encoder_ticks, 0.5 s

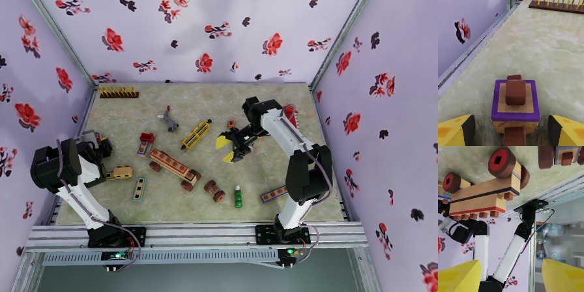R joints 18 101 84 -77 -55 79, 251 -79 187, -30 76 -57, -91 -41 -7, 48. L joints 24 114 29 62 5 2, 395 467 16, 87 30 -40, 33 -94 0, 58. Camera -121 -44 912, 48 -3 -88, -2 -100 2
2252,3199,2998,1169,1424,2944,48,2322,3348,2376,2755,2102,2071,58

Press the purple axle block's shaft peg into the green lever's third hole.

2252,3199,2998,1169,1424,2944,48,2319,3349,2383,2756,2105,2071,17
